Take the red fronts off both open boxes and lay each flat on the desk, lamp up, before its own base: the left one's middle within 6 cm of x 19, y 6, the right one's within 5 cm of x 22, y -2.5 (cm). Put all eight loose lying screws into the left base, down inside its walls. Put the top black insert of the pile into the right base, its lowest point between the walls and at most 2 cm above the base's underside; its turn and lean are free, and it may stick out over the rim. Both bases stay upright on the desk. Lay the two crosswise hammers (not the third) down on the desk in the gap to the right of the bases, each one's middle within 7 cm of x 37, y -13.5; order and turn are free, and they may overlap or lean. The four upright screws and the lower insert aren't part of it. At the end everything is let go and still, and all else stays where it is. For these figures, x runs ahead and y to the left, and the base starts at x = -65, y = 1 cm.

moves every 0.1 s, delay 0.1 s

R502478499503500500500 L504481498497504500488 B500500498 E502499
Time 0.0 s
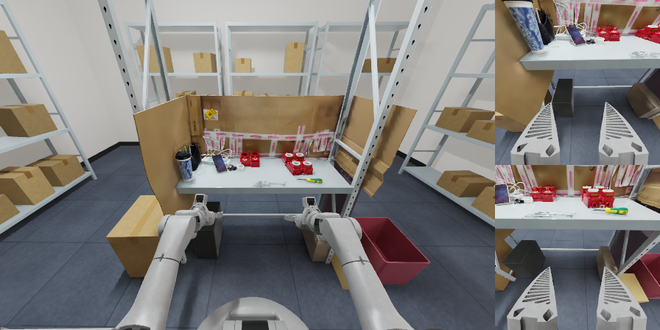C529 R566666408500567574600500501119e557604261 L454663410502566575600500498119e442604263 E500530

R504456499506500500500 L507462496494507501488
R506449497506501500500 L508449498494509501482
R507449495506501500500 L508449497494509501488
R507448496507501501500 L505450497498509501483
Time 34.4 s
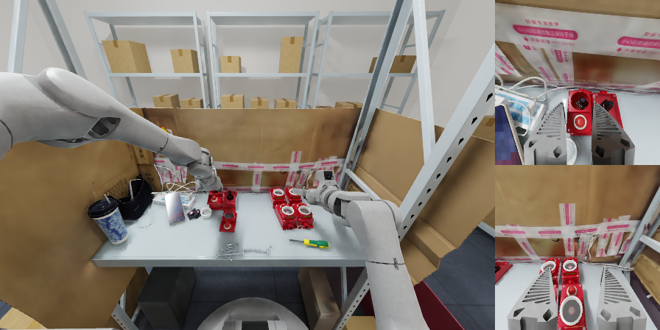C529 R571614410501551586600500499119e558599262 L459634430498583555600500505068e437502326 E500530

L504504504500499500500
L504503504
L503504501
L502504499
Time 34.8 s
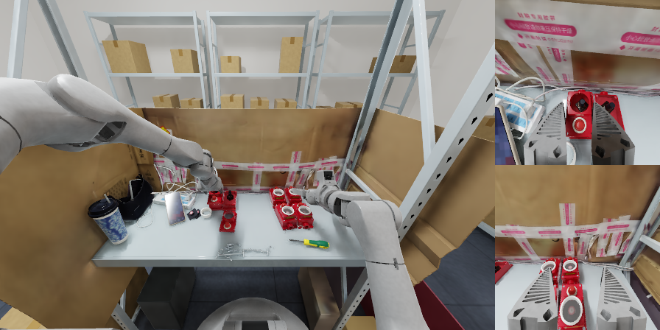C529 R571614410501551586600500499119e558599262 L459636432497583556600500505068e438504327 E500530

L502503500
L502501501
L503500501501500499472
L503499501501500499472
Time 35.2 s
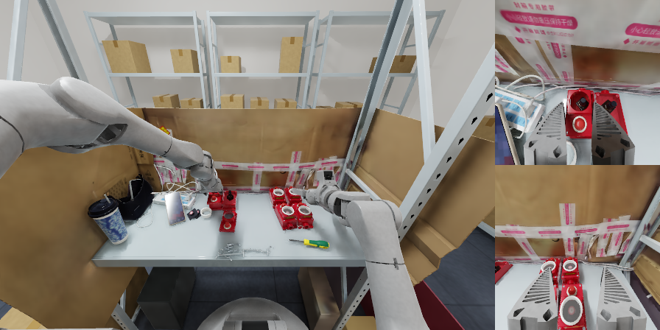C529 R571614410501551586600500499119e558599262 L459637431497583555600500505064e438505327 E500530

L503499501500500499480
L502499501500500500480
L502499501500500500480
hold
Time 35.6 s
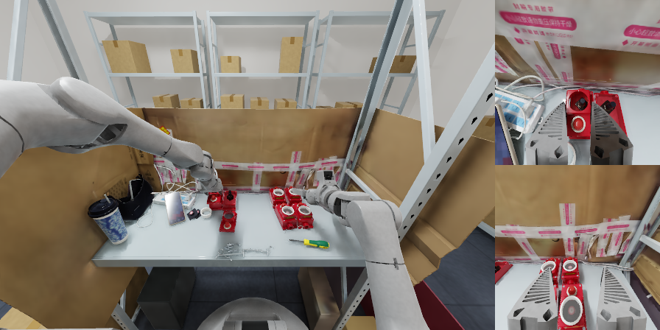C529 R571614410501551586600500499119e558599262 L459637432497583555600500505060e438505327 E500530

hold
hold
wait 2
L500495500
L500491499
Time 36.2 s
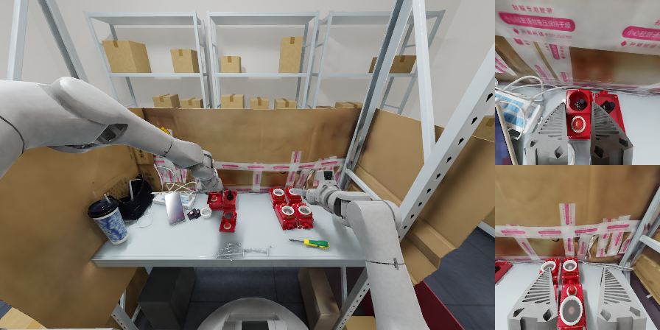C529 R571614410501551586600500499119e558599262 L460637432497583555600500505060e438504327 E500530

L501478500
L500469500
L501465494
L501467486
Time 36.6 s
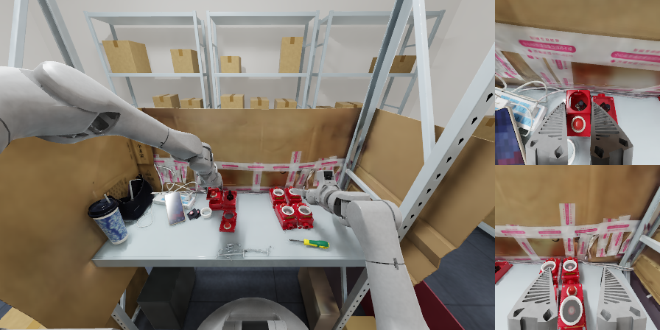C529 R571614410501551586600500499119e558599262 L460628431497583555600500505060e436498325 E500530

L501469479
L500470475
L500481485
L499491497
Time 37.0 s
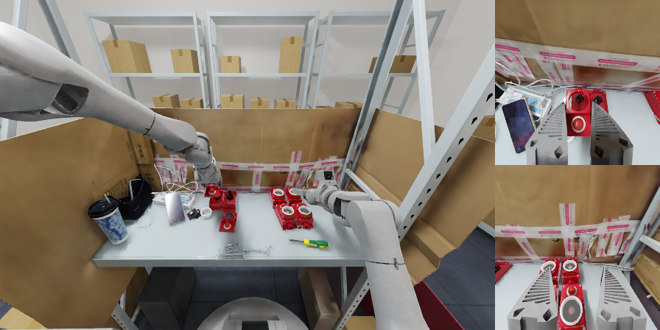C529 R571614410501551586600500499119e558599262 L461617422498584555600500505060e430489320 E500530

L497498501
L498499500
L498499500
L498500501
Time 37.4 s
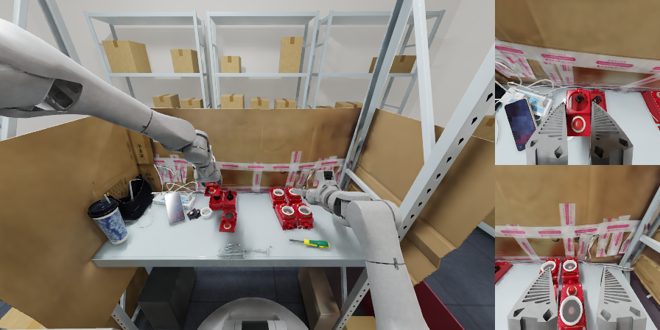C529 R571614410501551586600500499119e558599262 L461616421498583555600499505060e429487319 E500530

hold
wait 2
L495504496e496502499
L486516484500501502490e487505498
L478528468500502504490e477511495
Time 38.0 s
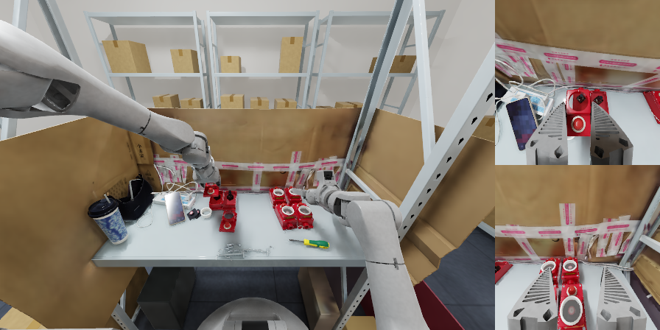C529 R571614410501551586600500499119e558599262 L459618420497583556600500505060e427488319 E500530

L477537453499503504490e469515492
L485538442499503501490e464518489
L497533439499503498490e464519486
L508525442499503496490e467518485
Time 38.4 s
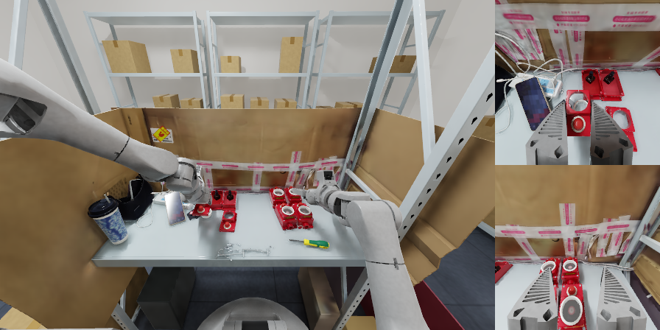C529 R571614410501551586600500499119e558599262 L451631401496583556600505500060e416493315 E500530

L512515453500502495490e474515486
L510508469500501496490e483510490
L506503487e493504496
L502501497
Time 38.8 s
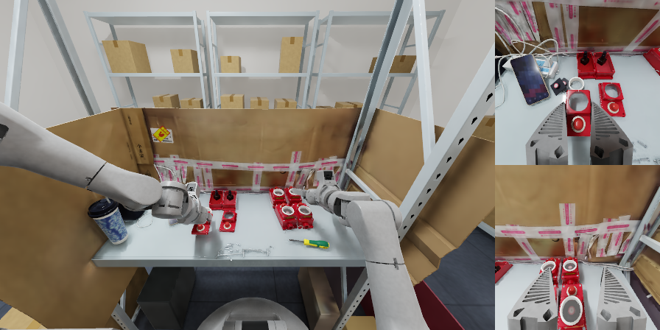C529 R571614410501551586600500499119e558599262 L454636385501583556600500498060e407499311 E500530

hold
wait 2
L501513499
L501526499
L501522499
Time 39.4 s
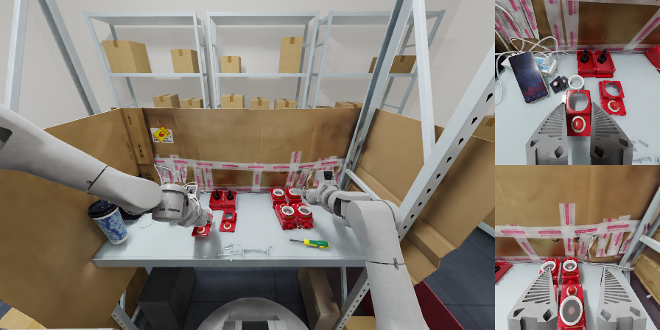C529 R571614410501551586600500499119e558599262 L454640385501583556600500498060e407501312 E500530

L503511500
L503503503
L503501503
L502500503501501499514
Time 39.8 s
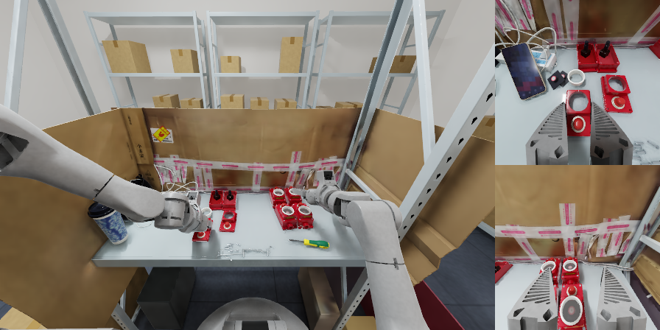C529 R571614410501551586600500499119e558599262 L454645384501583555600500498060e409505314 E500530

L502499503501501499509
L500500502500500500507
hold
hold
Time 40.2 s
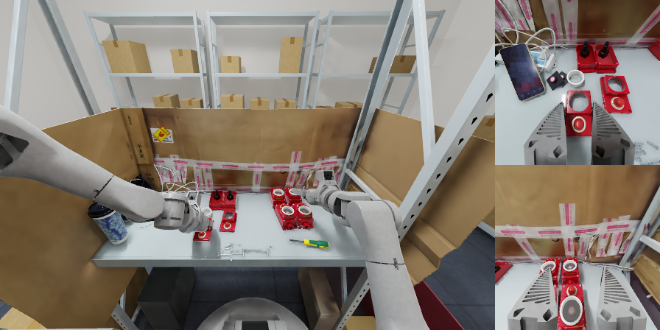C529 R571614410501551586600500499119e558599262 L454645385502583556600500497068e409505314 E500530

hold
L501486500
L501472500
L500461513500500500460
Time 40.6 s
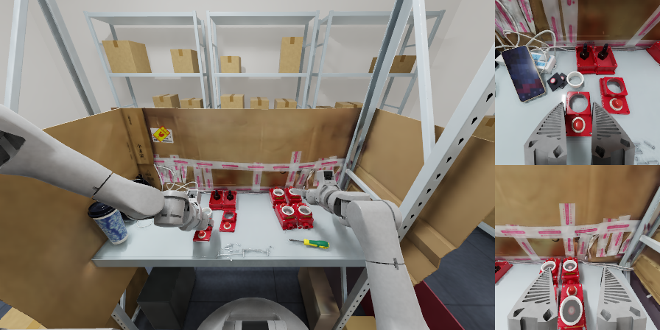C529 R571614410501551586600500499119e558599262 L455641385502583556600499497068e408502313 E500530

L499458525500500500460
L501471521501501500479
L500489508
hold
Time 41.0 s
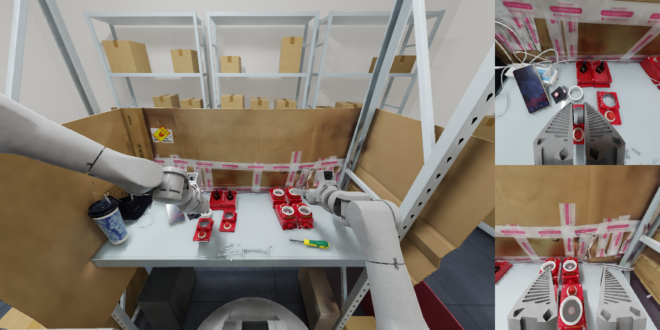C529 R571614410501551586600500499119e558599262 L455629391502583556600499497025e407494309 E500530

hold
hold
L504500502500502500500e502500501
L516499507501507501500e507499505
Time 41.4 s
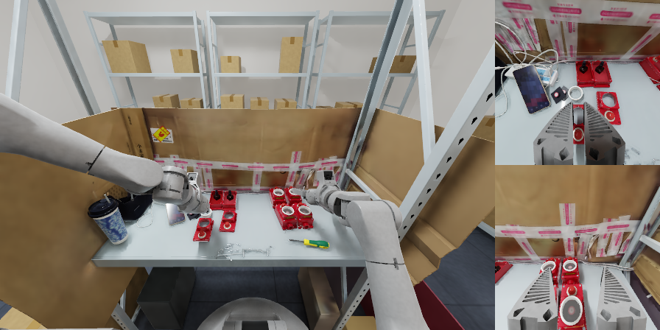C529 R571614410501551586600500499119e558599262 L455629391503583556600499497025e408494310 E500530

L533497513502515501500e514497510
L549499513502523502500e521495514
L561500509502529504500e529495517
L569505500500534506500e535495519
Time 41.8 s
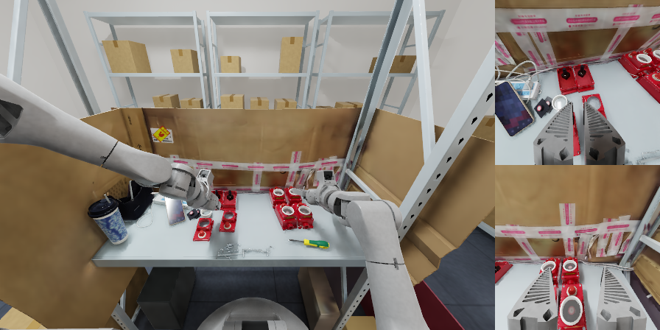C529 R571614410501551586600500499119e558599262 L471628396515582556596501472025e414492314 E500530

L571511490498537507500e541496519
L567517478496539509500e546497518
L560522468494539512500e549499517
L549524461493537514500e552501514
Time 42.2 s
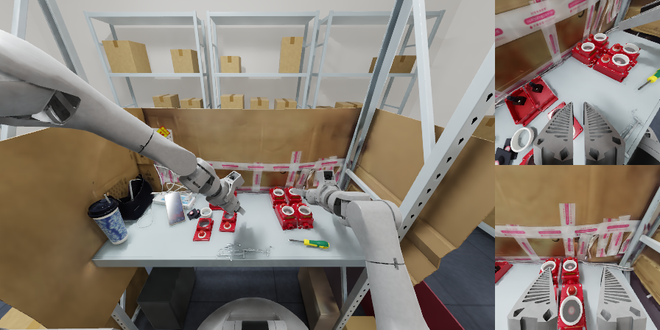C529 R571614410501551586600500499119e558599262 L499632390533586539567508426025e431490320 E500530

L535526458491535516500e553503510
L524523459491531518500e553505507
L513520463492527518500e551506503
L506515466492523518500e548507500
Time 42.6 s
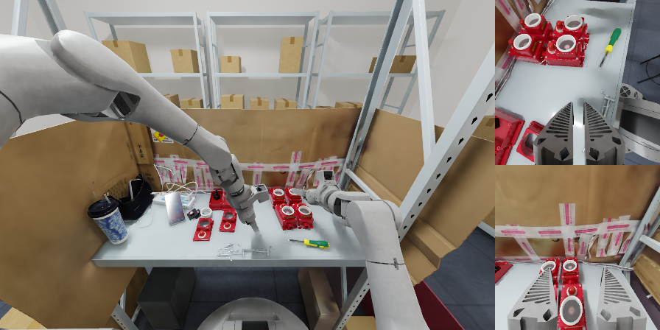C529 R571614410501551586600500499119e558599262 L512641373525596513523507403025e451491324 E500530

L503509473493518517500e543507498
L501505478495514515500e537507496
L500503483496511512500e530506495
L501501488497508509500e522505496
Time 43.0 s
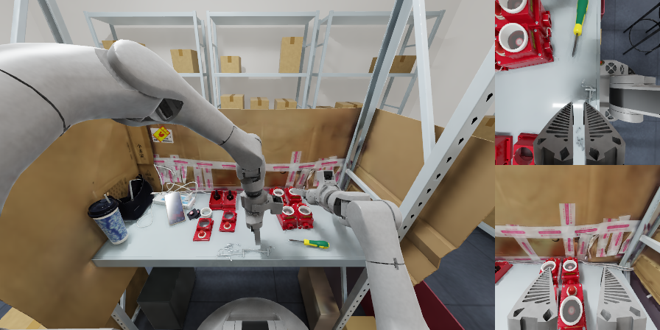C529 R571614410501551586600500499119e558599262 L512644363504600500498500400025e467494323 E500530

L501500493499504505500e513503497
L501501497e505501499
hold
hold
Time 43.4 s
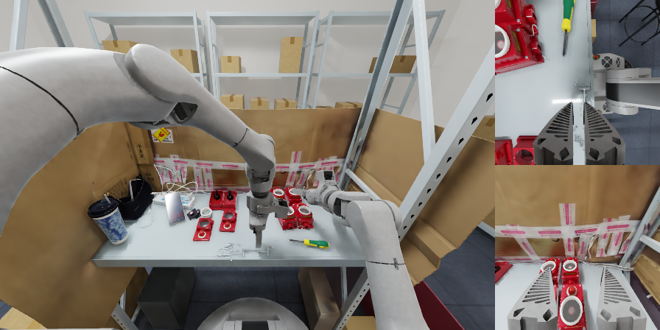C529 R571614410501551586600500499119e558599262 L513644360498600498493498400025e472495322 E500530

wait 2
L501502499
L502503498
L503503497
L503503496
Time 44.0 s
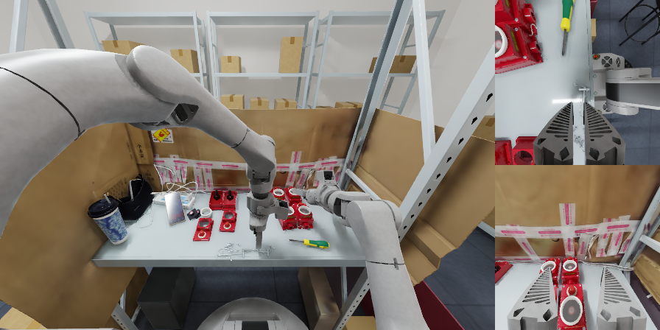C529 R571614410501551586600500499119e558599262 L513644360498600499493498400025e472495322 E500530

L503504496
L503504495
L503504496
L503504496
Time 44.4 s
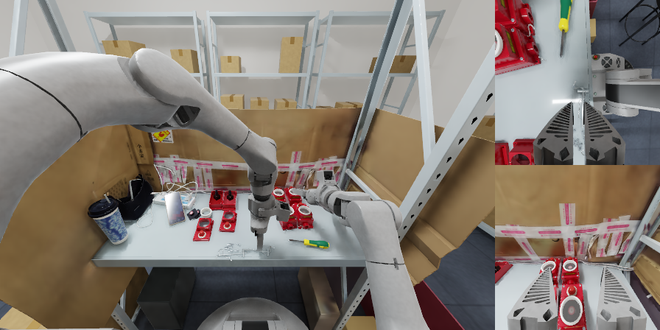C529 R571614410501551586600500499119e558599262 L514646359498600499493499400025e473496322 E500530

L503504495
L503504496
L503504495
L503504495
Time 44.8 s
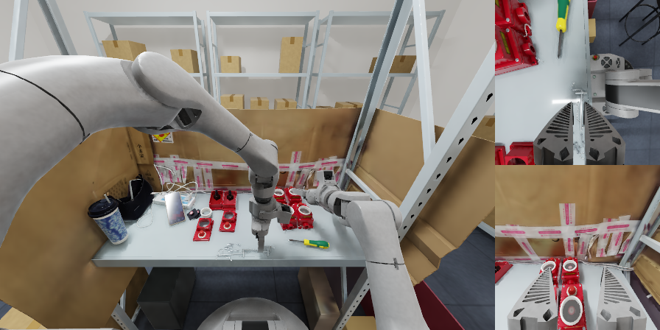C529 R571614410501551586600500499119e558599262 L515647357498600499493499400025e473497322 E500530

L503504496
L502503496
L501503498
L501504499
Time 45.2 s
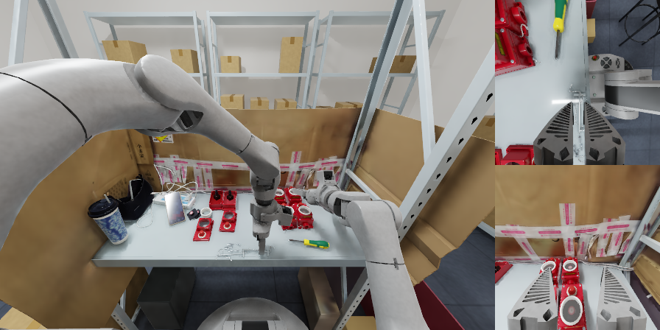C529 R571614410501551586600500499119e558599262 L515648356498600499493498400025e474498322 E500530

L501504499
L500503500
L500503501
L500503501
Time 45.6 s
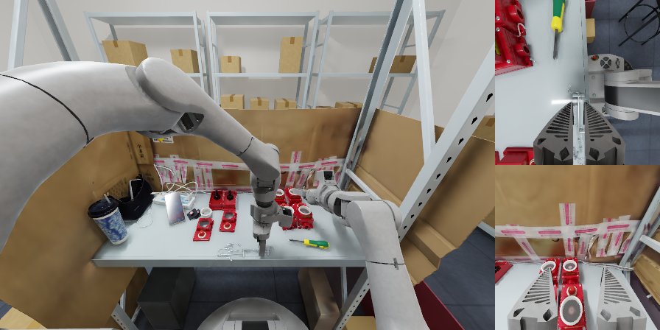C529 R571614410501551586600500499119e558599262 L516649356498600498493498400025e474499323 E500530

L500503501
L500500500
hold
L500499500
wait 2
L500500500500500500475
L500500500500500500475
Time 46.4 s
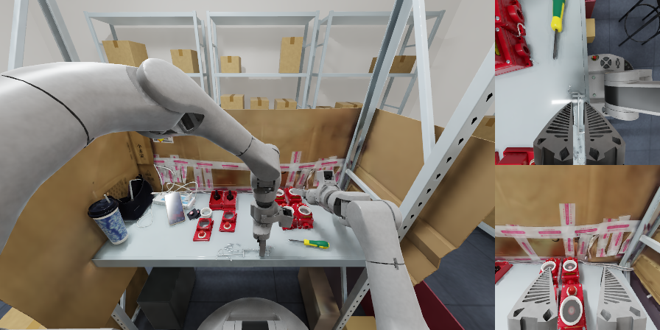C529 R571614410501551586600500499119e558599262 L516649356498600499493498400015e474499323 E500530

L500500500500500500495
hold
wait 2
L499479504
L498458508
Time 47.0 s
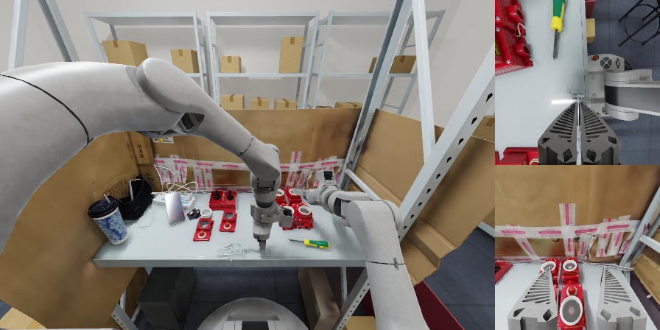C529 R571614410501551586600500499119e558599262 L516648356498600498493498400003e474498322 E500530

L499468508
L499489504
hold
hold
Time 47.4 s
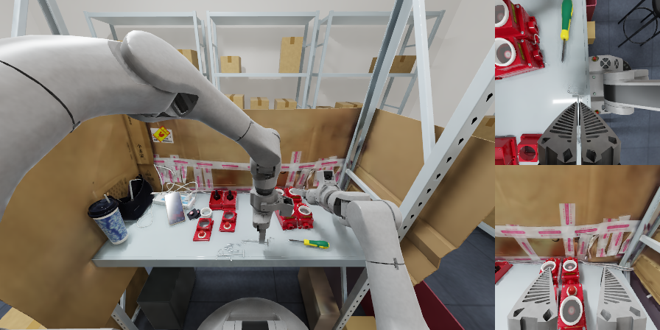C529 R571614410501551586600500499119e558599262 L515639358498600499493499400003e473492321 E500530

L502500505501500500497e500502501
L509502520504501498497e500509503
L516506542509502497497e499518507
L521508559513502496497e499527509
L517509569515501496497e499533510
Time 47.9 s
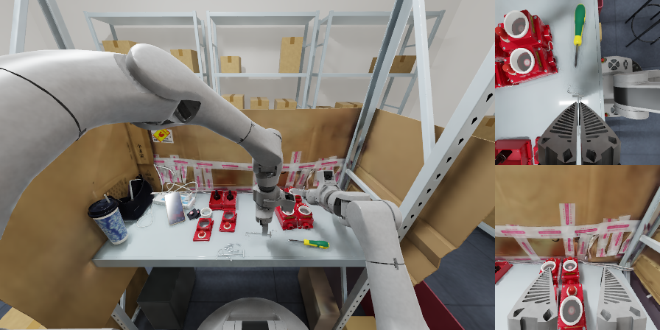C529 R571614410501551586600500499119e558599262 L520639370501600509490509401003e472496322 E500530

L510509575516499497497e498537509
L501510576516497498497e498540508
L489511571516495499497e498540506
L478512562514493501497e498537504
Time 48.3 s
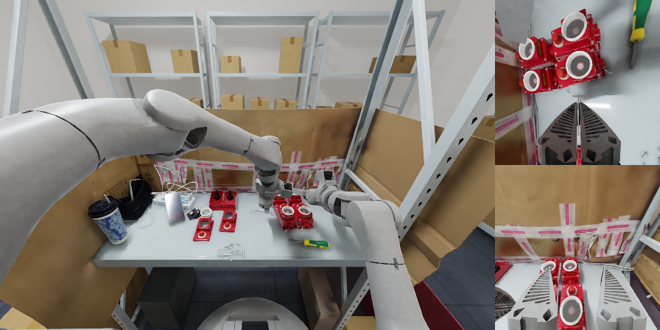C529 R571614410501551586600500499119e558599262 L524641403505594533492534406003e472509325 E500530

L473511551512493502497e498533502
L473512535508495502497e498526501
L481509519504497502497e499516500
L492505507e500508500
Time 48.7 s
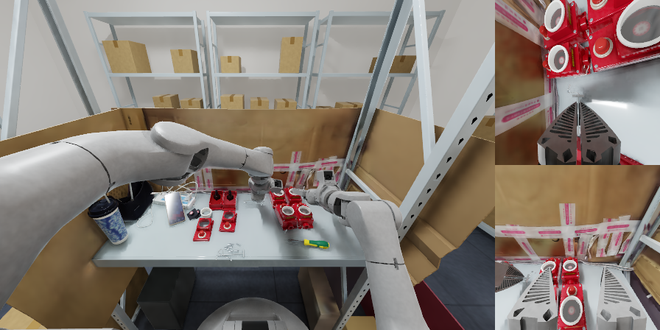C529 R571614410501551586600500499119e558599262 L515643422499588548497548412003e471520326 E500530

L499503500
hold
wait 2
L499506500
L499512500
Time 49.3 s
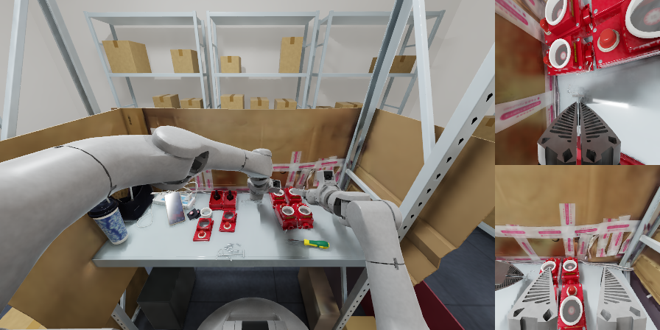C529 R571614410501551586600500499119e558599262 L514644423499587548498548413003e471522326 E500530

L501511500
L502507500
L501504500500500500514
L501502500500500500511
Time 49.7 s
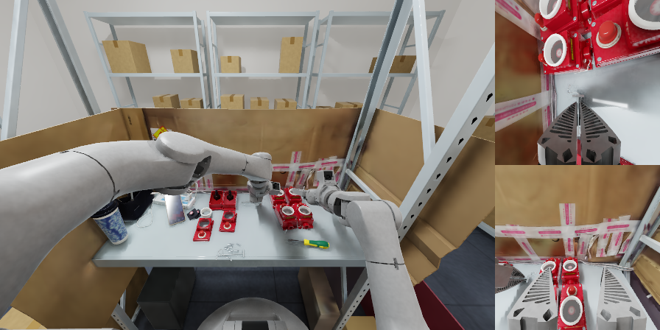C529 R571614410501551586600500499119e558599262 L513647423498588548499548412004e472524326 E500530

L501501500500501500508
hold
hold
hold
